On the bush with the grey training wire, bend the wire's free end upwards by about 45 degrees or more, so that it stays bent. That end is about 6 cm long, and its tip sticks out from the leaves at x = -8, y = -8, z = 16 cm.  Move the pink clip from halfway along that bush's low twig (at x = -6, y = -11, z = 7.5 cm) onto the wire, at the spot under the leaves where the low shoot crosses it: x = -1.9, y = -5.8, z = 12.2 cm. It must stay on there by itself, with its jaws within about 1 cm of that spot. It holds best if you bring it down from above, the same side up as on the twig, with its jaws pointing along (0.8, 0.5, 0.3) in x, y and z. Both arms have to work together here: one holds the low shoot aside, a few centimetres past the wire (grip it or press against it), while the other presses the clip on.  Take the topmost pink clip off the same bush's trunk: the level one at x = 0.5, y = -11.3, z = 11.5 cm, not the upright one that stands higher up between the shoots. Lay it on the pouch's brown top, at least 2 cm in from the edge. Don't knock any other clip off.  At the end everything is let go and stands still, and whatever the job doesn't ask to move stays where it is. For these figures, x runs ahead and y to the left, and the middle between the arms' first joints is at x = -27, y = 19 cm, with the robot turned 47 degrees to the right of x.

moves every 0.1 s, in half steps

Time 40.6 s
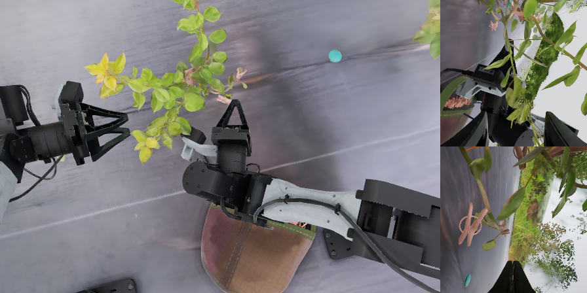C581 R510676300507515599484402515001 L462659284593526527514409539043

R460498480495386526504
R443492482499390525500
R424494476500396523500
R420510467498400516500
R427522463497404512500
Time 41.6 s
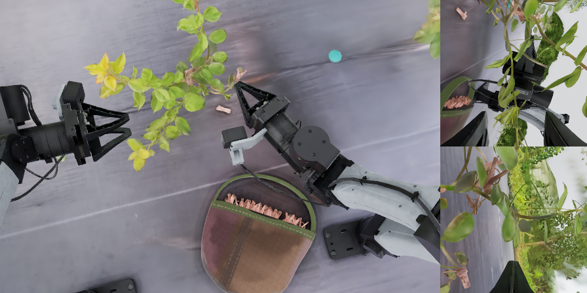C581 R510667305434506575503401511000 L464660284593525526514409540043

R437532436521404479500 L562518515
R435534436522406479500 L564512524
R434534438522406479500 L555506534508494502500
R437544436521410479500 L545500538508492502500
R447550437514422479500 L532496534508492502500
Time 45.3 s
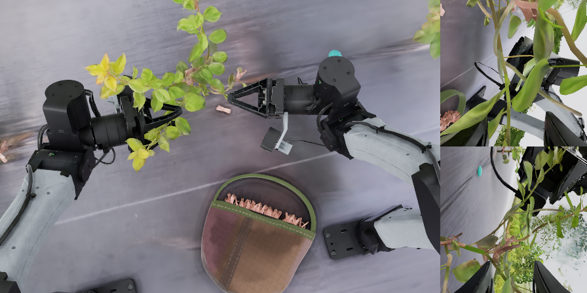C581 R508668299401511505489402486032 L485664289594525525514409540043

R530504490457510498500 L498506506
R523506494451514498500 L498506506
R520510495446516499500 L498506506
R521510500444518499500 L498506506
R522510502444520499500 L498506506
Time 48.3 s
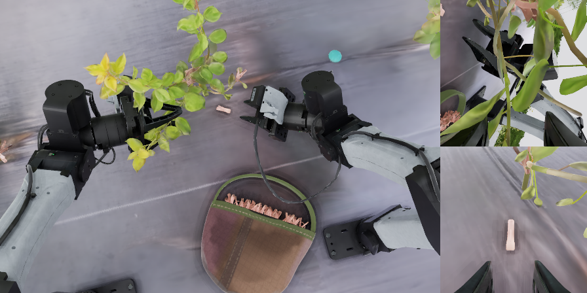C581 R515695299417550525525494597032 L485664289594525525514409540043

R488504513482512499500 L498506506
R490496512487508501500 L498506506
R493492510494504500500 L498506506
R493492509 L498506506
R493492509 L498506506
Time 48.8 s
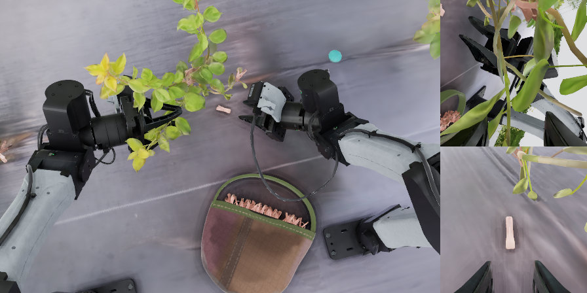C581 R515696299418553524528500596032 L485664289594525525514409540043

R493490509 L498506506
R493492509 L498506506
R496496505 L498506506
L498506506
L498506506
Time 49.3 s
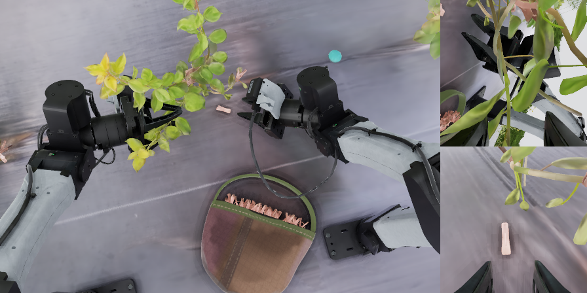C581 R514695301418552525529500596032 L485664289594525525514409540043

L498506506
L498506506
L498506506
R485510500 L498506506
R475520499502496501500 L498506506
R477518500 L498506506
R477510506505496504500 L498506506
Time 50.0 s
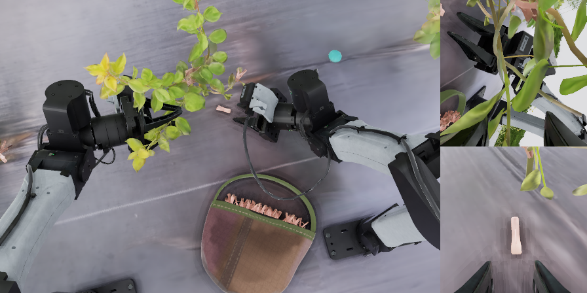C581 R511700299419555521527503596032 L485664289594525525514409540043

R478500512507498506500 L498506506
R476500512509496507500 L498506506
R478502510507498504500 L498506506
R483500510507500504500 L498506506
R485498510507500504500 L498506506
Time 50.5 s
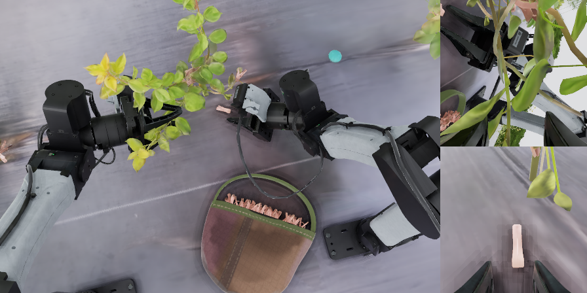C581 R508702300418554520525502597032 L485664289594525525514409540043

R484500512507500504500 L498506506
R485504510505500504500 L498506506
R487506509 L498506506
R495506505 L498506506
R499504502 L498506506
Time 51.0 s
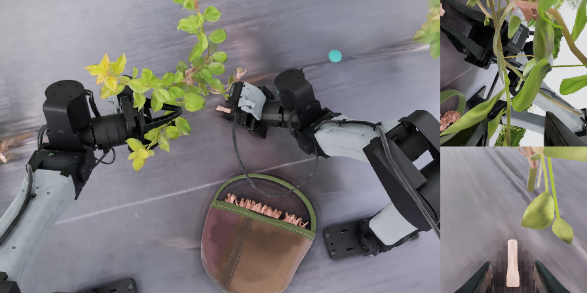C581 R505702301417552521525500597032 L485664289594525525514409540043

R502506501 L498506506
R502506499 L498506506
R502506499 L498506506
R502506499 L498506506
R503506497 L498506506
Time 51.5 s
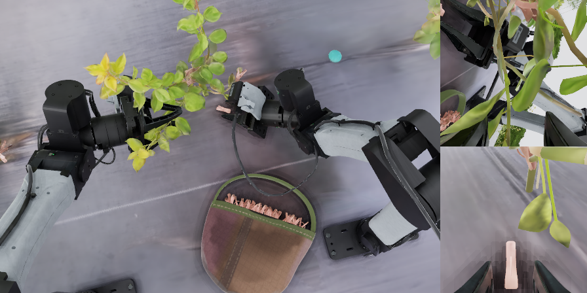C581 R505702302417551522525499597032 L485664289594525525514409540043

R503506497 L498506506
R503506497 L498506506
R503506497 L498506506
R503506497 L498506506
R503506497 L498506506
R503506497 L498506506
R503506497 L498506506
R503504497 L498506506
R503504497 L498506506
R503506497 L498506506
R503504497 L498506506
R503504497 L498506506
R503504497 L498506506
R503504497 L498506506
R503504497 L498506506
R503504497 L498506506
R503504497 L498506506
R503504497 L498506506
R503504497498500499495 L498506506
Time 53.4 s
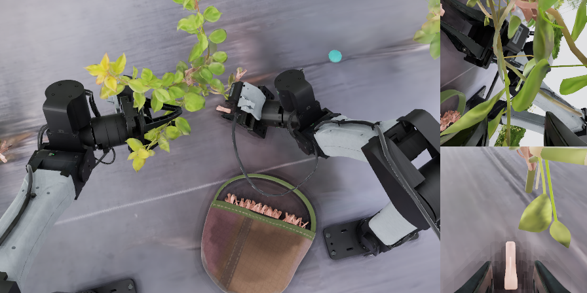C581 R505702302417551522525499597031 L485664289594525525514409540043

R503504497496500499495 L498506506
R502504499498502499492 L498506506
R502504499499502498492 L498506506
R502504501499502498492 L498506506
R503502505501502498492 L498506506
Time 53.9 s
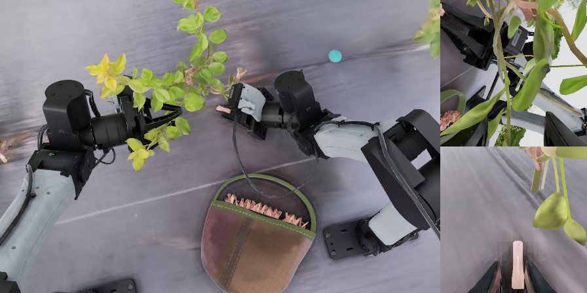C581 R505702300416551520524500597018 L485664289594525525514409540043

R503502505501504498492 L498506506
R502502507501504498493 L498506506
R502502507501504498494 L498506506
R504502507501504496495 L498506506
R504504509501504496495 L498506506
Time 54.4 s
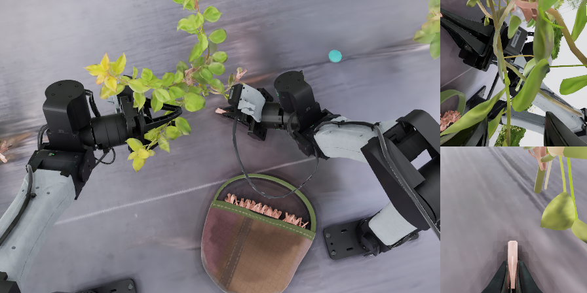C581 R505702300416551519523501597007 L485664289594525525514409540043

R504502509501504496495 L498506506
R503500511502506499495 L498506506
R503500511502504499495 L498506506
R504500509502504499506 L498506506
R504502509 L498506506
R502502507 L498506506
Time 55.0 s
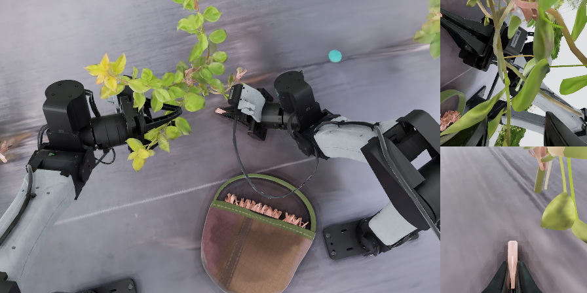C581 R505702300416551519523501597007 L485664289594525525514409540043

R502502507 L498506506
R502502507 L498506506
R502502507 L498506506
R502502507 L498506506
R502502507 L498506506
R509490505 L498506506
R518480503 L498506506
R539474501500510494500 L498506506
R560472500500514492500 L498506506
R567470504501520490500 L498506506
R564468508501522490500 L498506506
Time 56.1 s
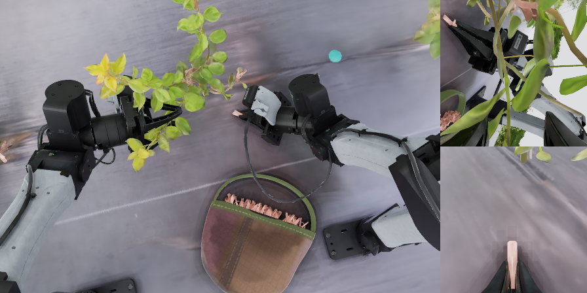C581 R516702298424560525533503594007 L485664289594525525514409540043

R546466513499528489500 L498506506
R534466520497536489500 L498506506
R524466525497542489500 L498506506
R521466529494546490500 L498506506
R517464528494548490500 L498506506
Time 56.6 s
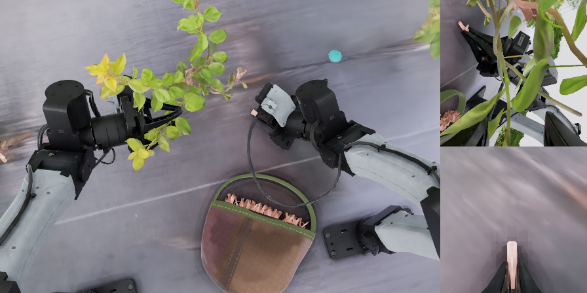C581 R525702298440572535554504584007 L485664289594525525514409540043

R518464532494552490500 L498506506
R519462535494554490500 L498506506
R521462537494554490500 L498506506
R521462535494556490500 L498506506
R521460535494556490500 L498506506
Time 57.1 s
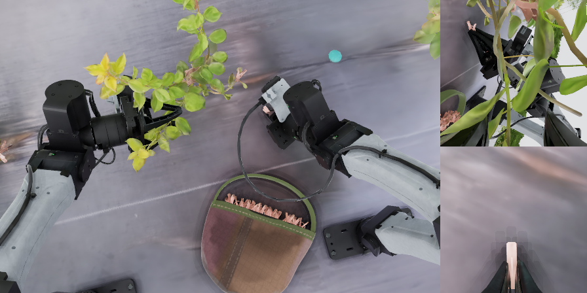C581 R530702299465583543577500564007 L485664289594525525514409540043

R517460534496554491500 L498506506
R517460534496554491500 L498506506
R511460536496554493500 L498506506
R507464535496554493500 L498506506
R503466534495554496500 L498506506
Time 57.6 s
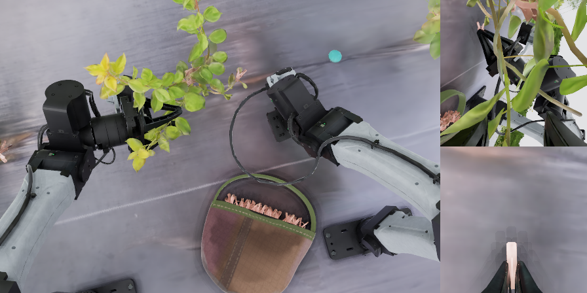C581 R537701301492591541593491536007 L485664289594525525514409540043

R501468534491554502500 L498506506
R497468532488554507500 L498506506
R495468532487554509500 L498506506
R495472532487554511500 L498506506
R496474530485554510500 L498506506
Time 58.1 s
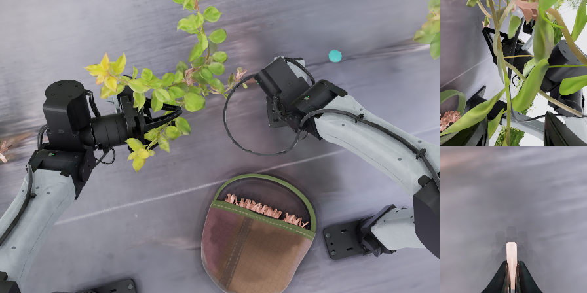C581 R540699304509595529599489508007 L485664289594525525514409540043

R494476527485554510500 L498506506
R490478526484554512500 L498506506
R489480524482554512500 L498506506
R488482521480554511500 L498506506
R488482521480554511500 L498506506
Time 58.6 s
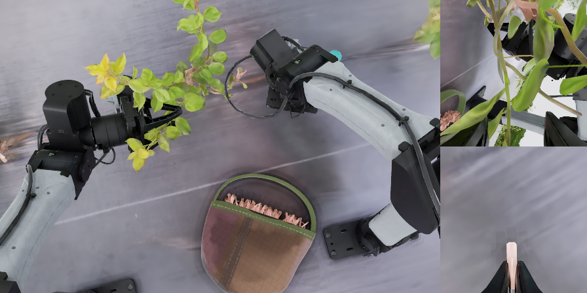C581 R542698307518598511596485477007 L485664289594525525514409540043

R486482519480554511500 L498506506
R487482517480554511500 L498506506
R487484515480554511500 L498506506
R487486515478554512500 L498506506
R488486513478554512500 L498506506
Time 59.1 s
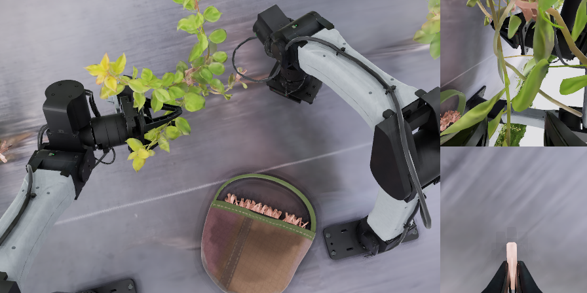C581 R543698310519598490585479451007 L485664289594525525514409540043

R485486515481554517500 L498506506
R484486512481554522500 L498506506
R482486512483554524500 L498506506
R479488515484554527500 L498506506
R476488518484554527500 L498506506
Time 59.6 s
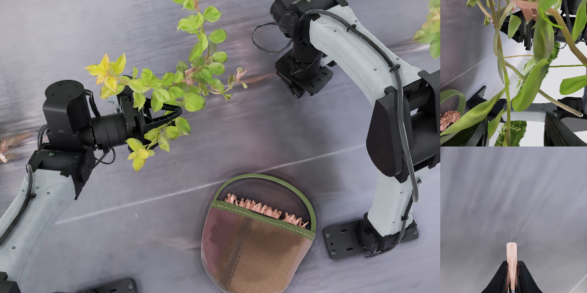C581 R545697311506596473567476430007 L485664289594525525514409540043

R472488519484554529500 L498506506
R471486521486554529500 L498506506
R471486521486556529500 L498506506
R473486522486556527500 L498506506
R472486525486556527500 L498506506
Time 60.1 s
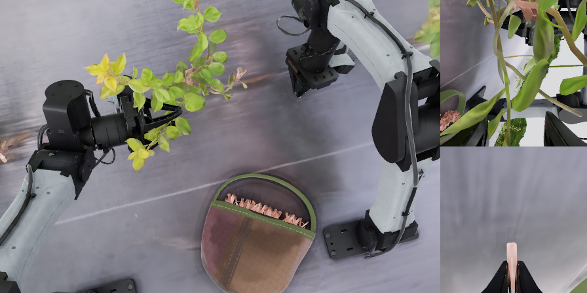C581 R545697312486592463544472415007 L485664289594525525514409540043

R472486525486554529500 L498506506
R472484527486554529500 L498506506
R472484527486554529500 L498506506
R472488527484556529500 L498506506
R473494523489544524500 L498506506
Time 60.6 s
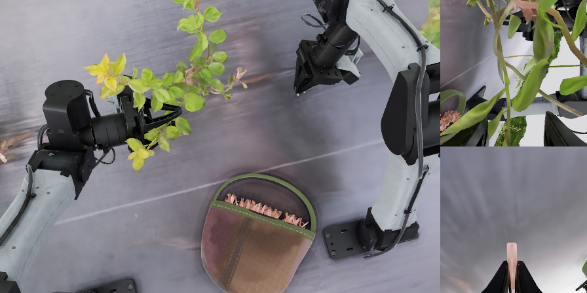C581 R545696314465585460519464409007 L485664289594525525514409540043

R475502524492534521500 L498506506
R475508524499522516500 L498506506
R476512526504514516500 L498506506
R480510526507510512500 L498506506
R482504526507508512500 L498506506
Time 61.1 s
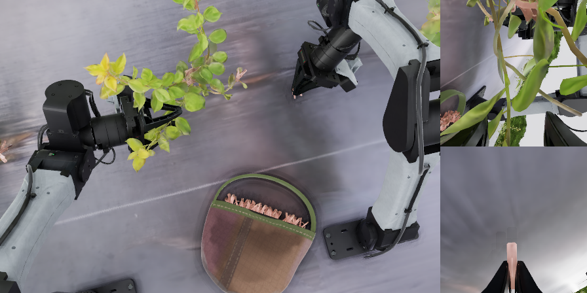C581 R544699313459582459512461409007 L485664289594525525514409540043

R484498527507506510500 L498506506
R484496527507506510500 L498506506
R485496525507506510500 L498506506
R485496525507506510500 L498506506
R487494523507506510500 L498506506
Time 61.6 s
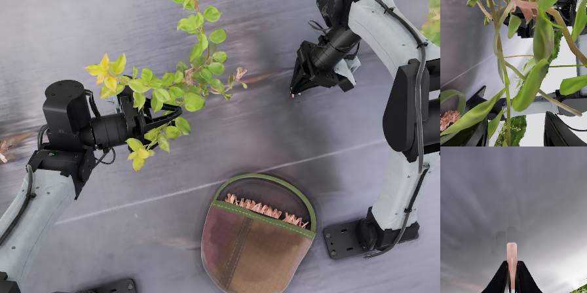C581 R543699314456581461511462408007 L485664289594525525514409540043

R490496520506504508500 L498506506
R494496515505502505500 L498506506
R495496509 L498506506
R498498501 L498506506
L498506506
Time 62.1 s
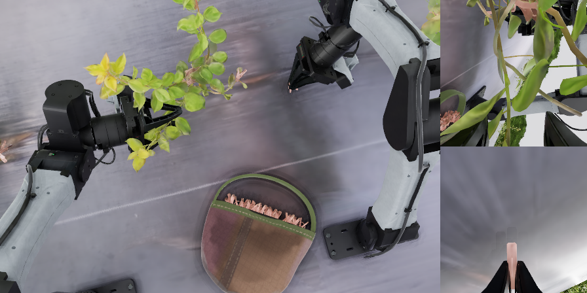C581 R542699317453580463511464407007 L485664289594525525514409540043

L498506506
L498506506
R501498498501500498523 L498506506
R501498498501500498523 L498506506
R501500498501500498516 L498506506
L498506506
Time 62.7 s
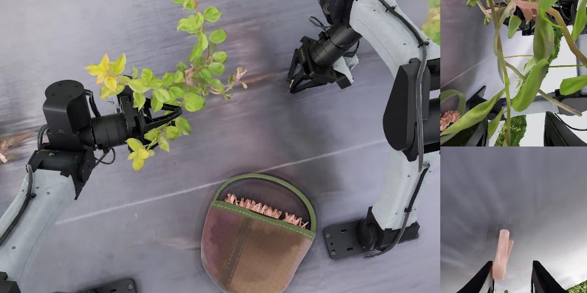C581 R542699317453580464510464407029 L485664289594525525514409540043

L498506506
L498506506
L498506506
L498506506
R501498504 L498506506
R501496511 L498506506
R499496516 L498506506
R498496522 L498506506
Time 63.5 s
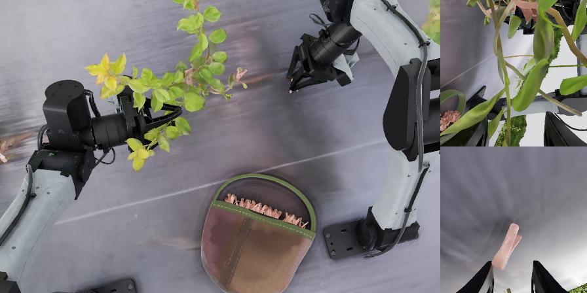C581 R542698318453581465510466407030 L485664289594525525514409540043

R498498520 L498506506
R500500515492498498500 L498506506
R500500506492498500500 L498506506
R502492507492498500500 L498506506
R502482509492498500500 L498506506
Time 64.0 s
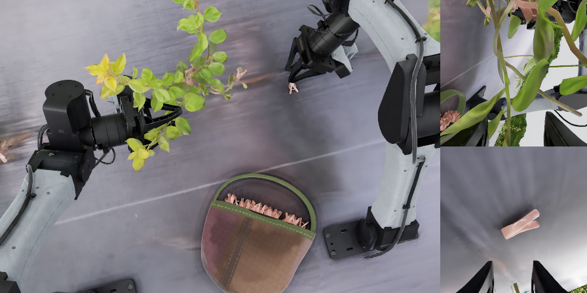C581 R541696323453582466510467406030 L485664289594525525514409540043

R502486509494498500500 L498506506
R504492501494498500500 L498506506
R505502491492498500500 L498506506
R505504491492498500500 L498506506
R504506493494500500500 L498506506
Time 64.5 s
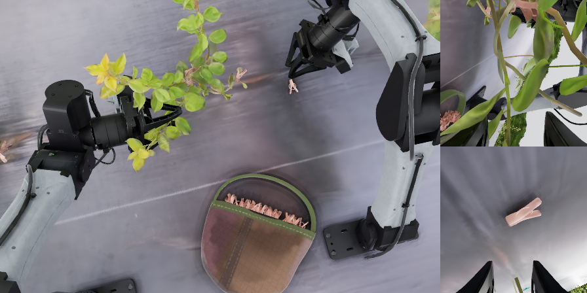C581 R541694324453581465510466406030 L485664289594525525514409540043

R504506495 L498506506
R503504497 L498506506
R502504499 L498506506
L498506506
L498506506
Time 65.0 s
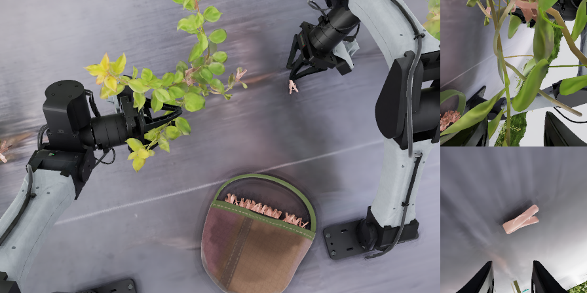C581 R542696324454581463510464407030 L485664289594525525514409540043

R498496501 L498506506
L498506506
L498506506
R501496498508488492500 L498506506
R504494495515476483500 L498506506
R506494493521464477500 L498506506
R507492491524458474500 L498506506
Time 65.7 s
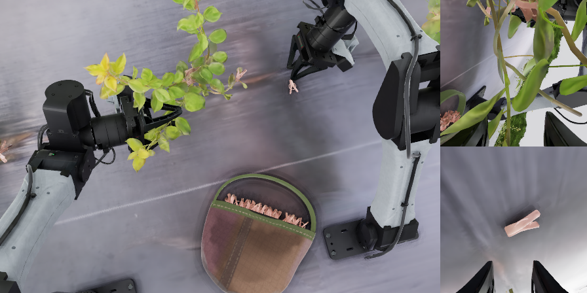C581 R542696323462585463517467407030 L485664289594525525514409540043

R509488490529456471500 L498506506
R514486494531456471500 L498506506
R518480497535456472500 L498506506
R517478499537456473500 L498506506
R516482502542456477500 L498506506
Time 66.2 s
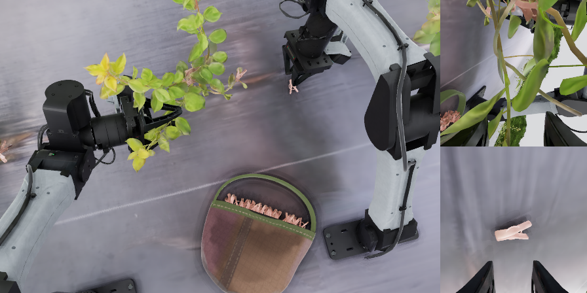C581 R542696320484593467538475411030 L485664289594525525514409540043

R513486506545456480500 L498506506
R511488512547456480500 L498506506
R509486519551458483500 L498506506
R507486525552458484500 L498506506
R507488525552458484500 L498506506
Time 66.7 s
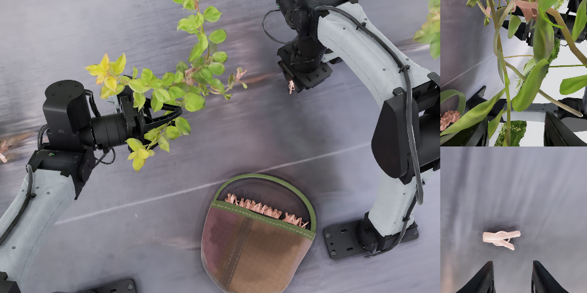C581 R543696316501599483558486420030 L485664289594525525514409540043

R506486529554456484500 L498506506
R504486530554456486500 L498506506
R501484532554456486500 L498506506
R501482534556456487500 L498506506
R498480535556456487500 L498506506
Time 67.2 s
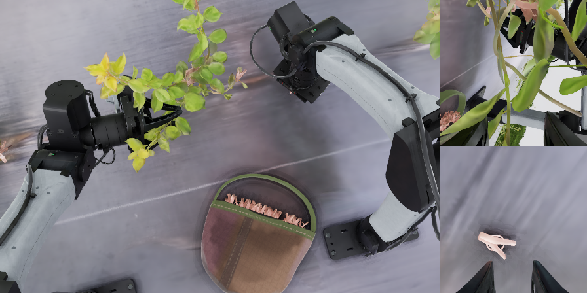C581 R545697314511599505577495437030 L485664289594525525514409540043

R498478535556458487500 L498506506
R495474538558458487500 L498506506
R495474538558458487500 L498506506
R494472536558458487500 L498506506
R494470538557458489500 L500506506
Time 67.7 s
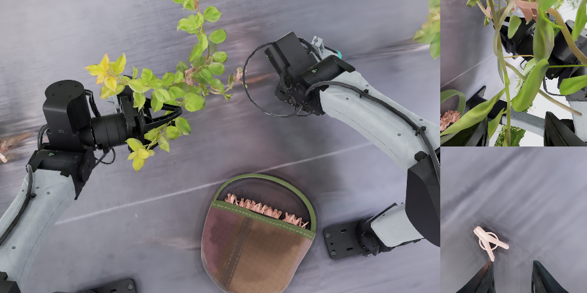C581 R546699312514595528591498459030 L485664289594525525514409540043

R491468539559458490500 L498506506
R489466538559458490500 L498506506
R487464540561458490500 L498506506
R485460539560460492500 L498506506
R485458539560460492500 L498506508
